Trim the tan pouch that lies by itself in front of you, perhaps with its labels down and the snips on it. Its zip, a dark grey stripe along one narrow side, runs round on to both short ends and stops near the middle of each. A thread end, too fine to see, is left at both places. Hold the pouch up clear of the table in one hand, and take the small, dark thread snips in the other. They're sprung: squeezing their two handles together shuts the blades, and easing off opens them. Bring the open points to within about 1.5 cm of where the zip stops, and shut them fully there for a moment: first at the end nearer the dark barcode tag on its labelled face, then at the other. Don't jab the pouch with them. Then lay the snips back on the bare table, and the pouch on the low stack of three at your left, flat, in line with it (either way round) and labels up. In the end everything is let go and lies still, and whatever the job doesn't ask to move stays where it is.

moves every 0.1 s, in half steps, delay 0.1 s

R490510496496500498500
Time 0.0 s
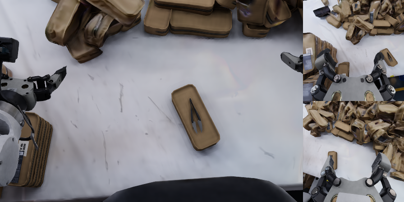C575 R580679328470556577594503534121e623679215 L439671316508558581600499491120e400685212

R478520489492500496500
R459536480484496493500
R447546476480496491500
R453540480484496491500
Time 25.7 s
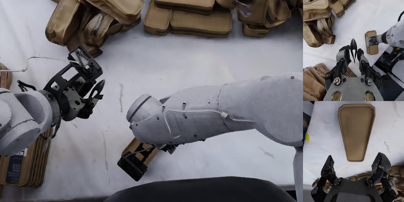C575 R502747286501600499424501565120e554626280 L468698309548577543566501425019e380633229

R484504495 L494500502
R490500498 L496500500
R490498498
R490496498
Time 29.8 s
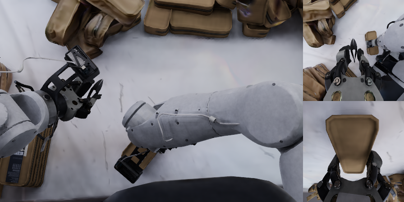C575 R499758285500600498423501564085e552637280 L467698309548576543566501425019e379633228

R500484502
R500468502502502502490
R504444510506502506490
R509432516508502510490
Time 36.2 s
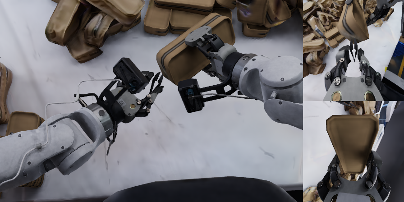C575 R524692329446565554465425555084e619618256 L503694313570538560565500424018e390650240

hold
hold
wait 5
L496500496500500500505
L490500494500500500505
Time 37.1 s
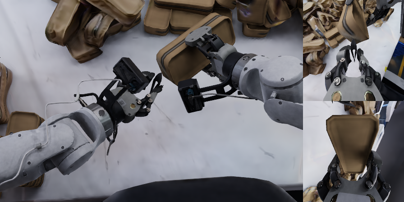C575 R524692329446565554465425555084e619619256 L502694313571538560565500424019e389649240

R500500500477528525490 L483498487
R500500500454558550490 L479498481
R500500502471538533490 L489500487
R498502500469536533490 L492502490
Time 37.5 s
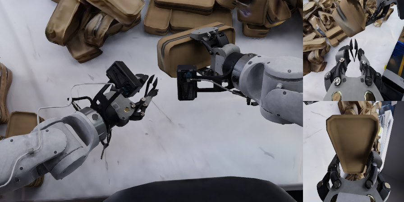C575 R524691328446564555497433575084e620622255 L499693311570538560565500424023e387648237

R498502500452558552490 L490502490
R502500502445566558490e512544495 L492504492
R502502500445566556490e512546495 L496504494
R500500502445566558490 L498502492
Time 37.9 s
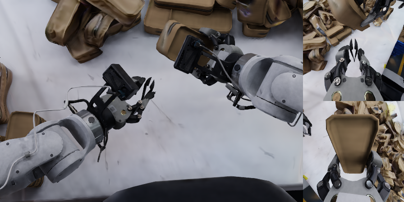C575 R522691328446563556554476580084e622628255 L498693309570538560565500424023e386648235

R498502500445566558490 L496502492
R502500504445566558490 L496504490
R500500502445566558490 L496504490
R502500504447568556490 L496504492
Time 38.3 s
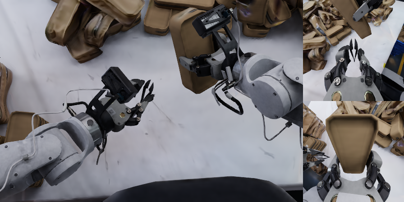C575 R522689329446564556584535541084e623636254 L497694308571538560565500424023e385648234

R500502502447566556490e502556490 L496504492
R500502502445566558490e503560488 L494504492
R500504502445566560490 L494504492
R502504502445566558490 L496504494
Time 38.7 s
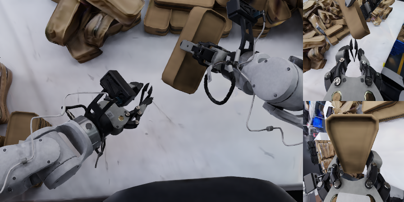C575 R521688330447563556564573479085e623646252 L496694306570538560565500424023e384647233

R504504500445566556490 L498504494
R502502502469538533490 L498502496
R498504500492508508490
hold
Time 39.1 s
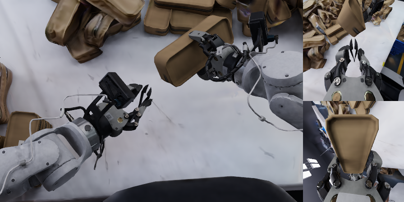C575 R523689331448564556535576446085e623651250 L496694305571538560565500424023e384647233

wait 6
L510502508
L517502515
L515502515
L511500515
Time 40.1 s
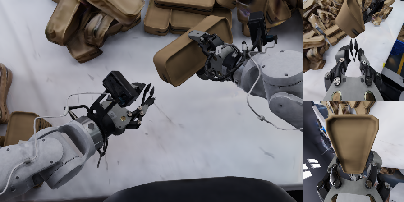C575 R523689331447564556534576445085e623651251 L498695307571538560565500424023e386648235

L509500512
L511500513
L509500512
L508500508
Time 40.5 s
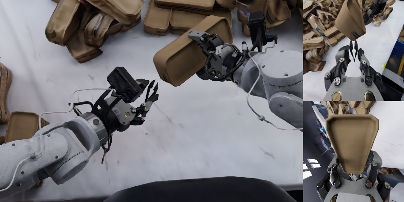C575 R523689331447564556534576445085e623651251 L500695309571538560565500424023e387649237

L508500508
L508500508
L506498508
L504498506500500500493
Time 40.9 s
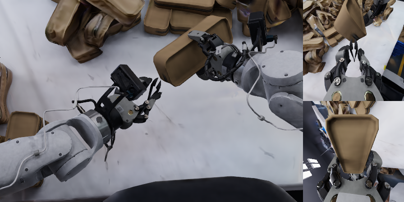C575 R523689331447564556534576445085e623651251 L502695310571538560565500424023e388650238

L502498504500500500493
L500500502500500500495
hold
hold
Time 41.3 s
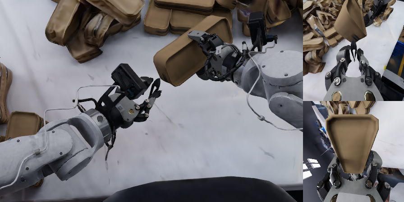C575 R523689331447564556534576445085e623651251 L502695310571538560565500424018e388650239

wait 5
L494498496
L488498489
L477504479496500504500
L469512471494500506500
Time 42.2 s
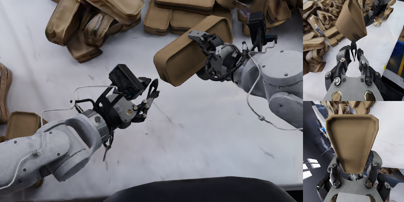C575 R523689331447564556534576445085e623651251 L499695309570539560565500424018e387649237

L469530469487498513500
L471546469479496521500
L473550469477496523500
L473552471477496525500
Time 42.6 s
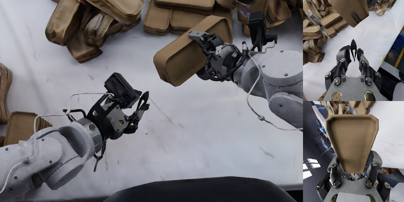C575 R523689331447564556534576445084e623651251 L493704303563555555566499425018e385647235

L473556471475496525500
L477554469475496525500
L477558473475494525500
L481560477475496525500e521516525
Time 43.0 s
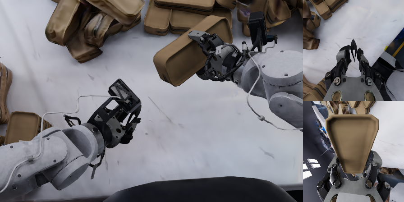C575 R523689331447564556534576445084e623651251 L488716297548576544569497428018e388646239

L483562481475496527500e529522531
L487564485475494525500
L489564485475494525500
L485566485475496527500
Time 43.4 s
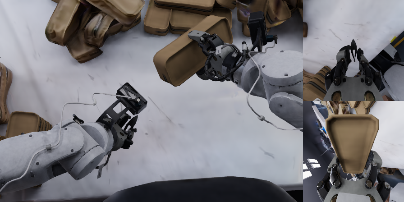C575 R523689331447564556534576445084e623651251 L485730293531591529572497431018e395650246

L487566485475496525500
L485568487475494527500
L485568485475494527500
L487564485477496523500
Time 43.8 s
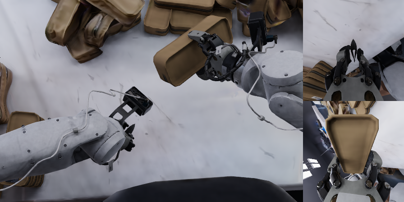C575 R523689331447564556534576445084e623651251 L482744290512599511575499434018e404653253

L490542492487498515500e534524512
L492536494492498510500e522524503
L496536494492498506500
L496536494492498508500
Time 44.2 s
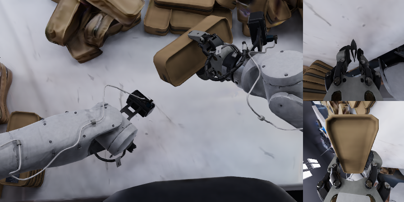C575 R523689331447564556534576445084e623651251 L481752289504600504576500435018e411657257

L496530494494498506500
L496524494496500504500
L496520496
L498518496
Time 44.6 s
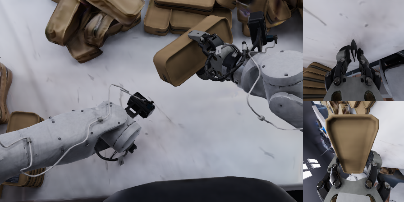C575 R523689331447564556534576445084e623651251 L480757288501600500576500435018e414660257

L498516498
L498516498
L498514498498500502500
L498514496
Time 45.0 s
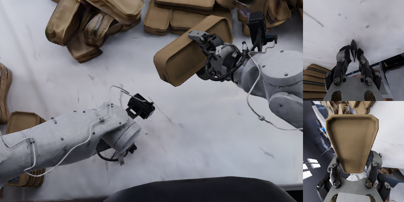C575 R523689331447564556534576445084e623651251 L480760288500600500576500435018e415661257

L498508496
L498504496
hold
hold
